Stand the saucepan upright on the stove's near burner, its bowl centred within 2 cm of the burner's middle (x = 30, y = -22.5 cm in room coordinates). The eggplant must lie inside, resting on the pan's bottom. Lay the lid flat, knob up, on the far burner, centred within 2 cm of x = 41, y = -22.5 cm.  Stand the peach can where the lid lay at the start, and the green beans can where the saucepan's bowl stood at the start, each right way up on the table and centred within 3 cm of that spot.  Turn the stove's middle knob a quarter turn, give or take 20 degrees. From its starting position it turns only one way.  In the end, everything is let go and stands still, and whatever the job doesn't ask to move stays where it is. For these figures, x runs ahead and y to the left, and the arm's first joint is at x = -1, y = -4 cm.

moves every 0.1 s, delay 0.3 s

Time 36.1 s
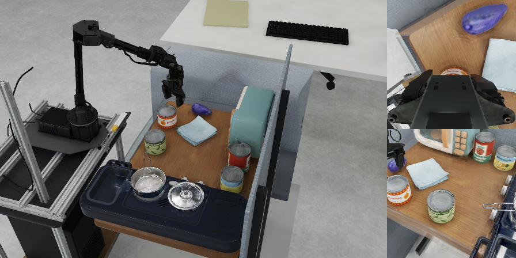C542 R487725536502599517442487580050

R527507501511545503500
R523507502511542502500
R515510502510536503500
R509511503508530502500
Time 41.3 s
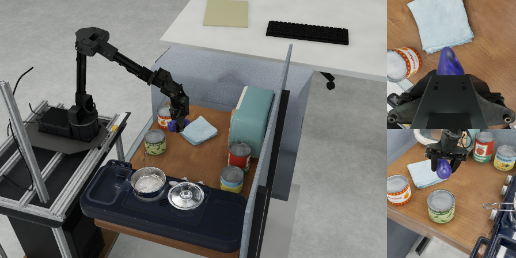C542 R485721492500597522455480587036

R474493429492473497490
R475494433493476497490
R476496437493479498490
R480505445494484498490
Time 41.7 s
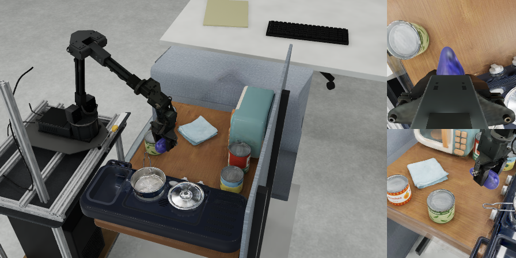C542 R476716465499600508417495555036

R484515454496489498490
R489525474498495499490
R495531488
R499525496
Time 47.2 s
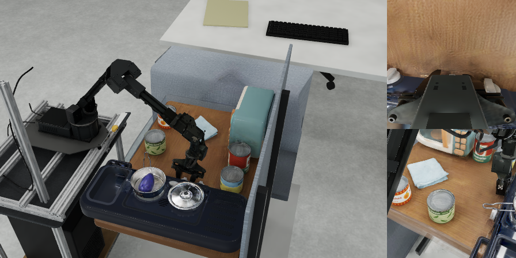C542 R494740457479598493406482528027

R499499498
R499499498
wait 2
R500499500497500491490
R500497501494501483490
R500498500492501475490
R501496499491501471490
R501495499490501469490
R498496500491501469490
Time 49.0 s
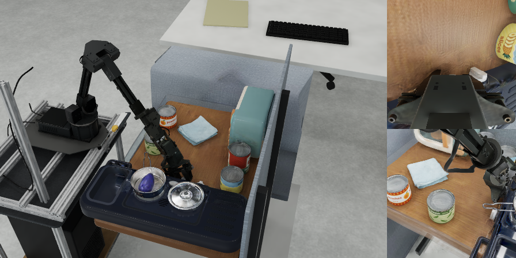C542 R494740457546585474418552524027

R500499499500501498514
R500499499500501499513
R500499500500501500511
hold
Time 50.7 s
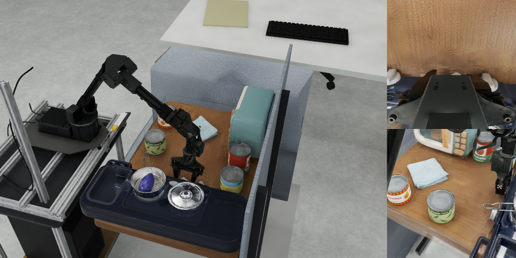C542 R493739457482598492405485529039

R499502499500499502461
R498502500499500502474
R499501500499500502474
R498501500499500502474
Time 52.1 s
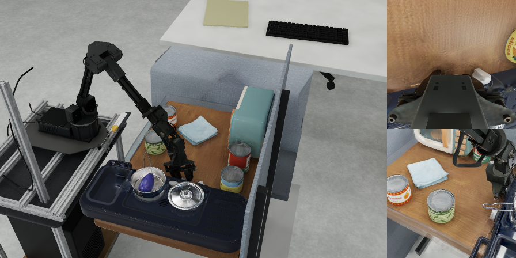C542 R494740457538589476414544526027

R501498500
R502497499
R502497499
R502498499
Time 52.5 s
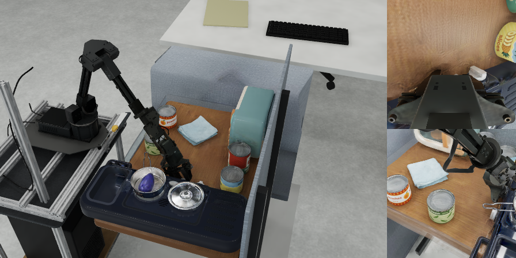C542 R494740457546584473419553525027

R502498498
hold
hold
R500500500500500500514
R500500500500500500513
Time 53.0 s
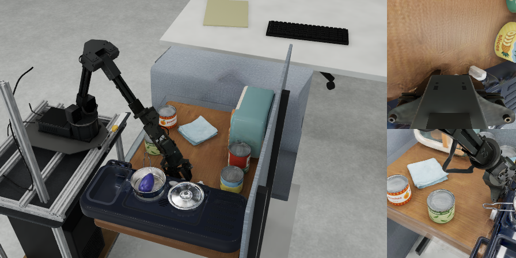C542 R494740457547584473419553524027

R500500500500500500511
R498501501
R499501501
hold
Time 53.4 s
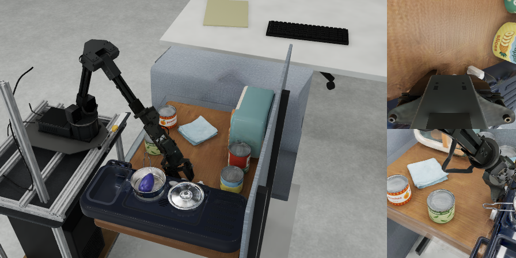C542 R494739457548583472419554523038

R503499512
R507497524
R505482529501498502500
R501468532502496504500
R500459530503496508500
R501458525504497511500
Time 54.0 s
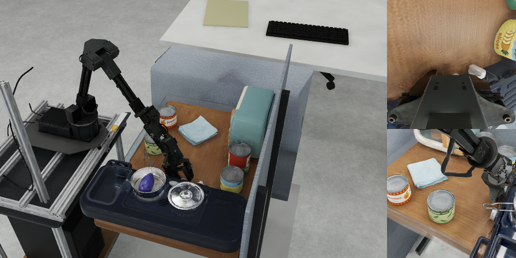C542 R493737458545584469420553527039

R503468520504497510500
R505476516504497508500
R504489514503498506500
R505496511
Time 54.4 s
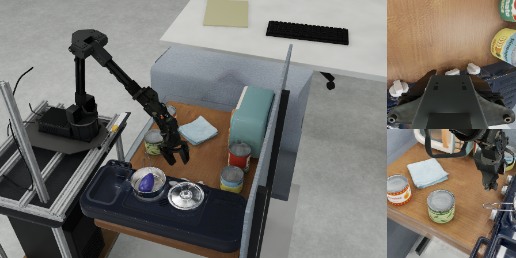C542 R490724464532591474412539528039

R504499510
R504499510
R504499510
R504499510
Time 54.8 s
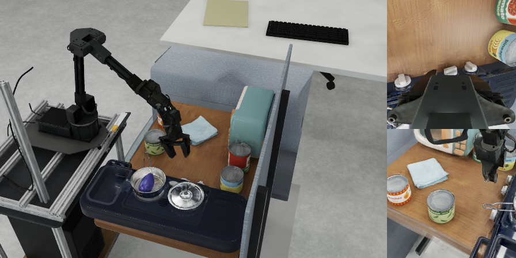C542 R490722465528593476411534529039

R504499508
R502500504
R501500502
hold
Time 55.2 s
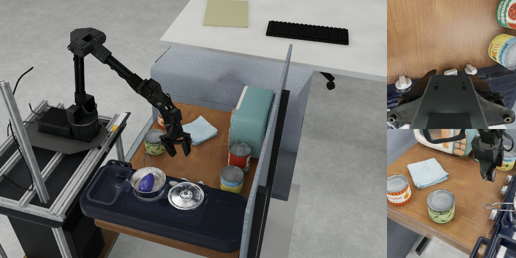C542 R491722467528593477410534528039

hold
hold
hold
hold
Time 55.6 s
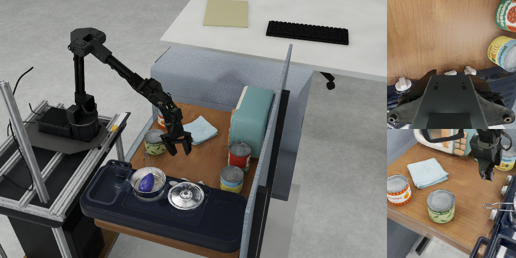C542 R491722467528593477410533527039

hold
hold
hold
hold
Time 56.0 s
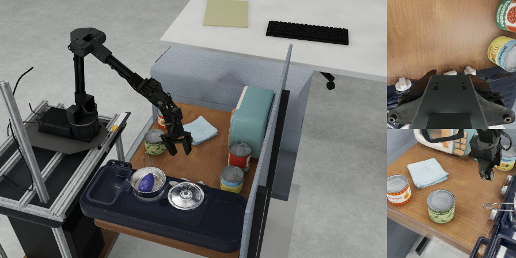C542 R491722467528593477410533527039

hold
hold
hold
hold
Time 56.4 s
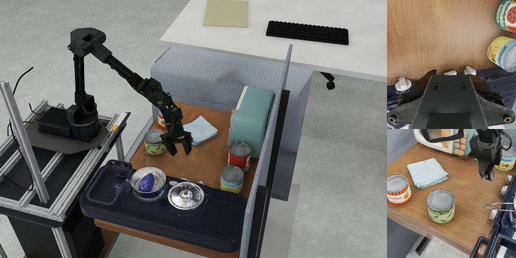C542 R491721467528593477410533527039

done
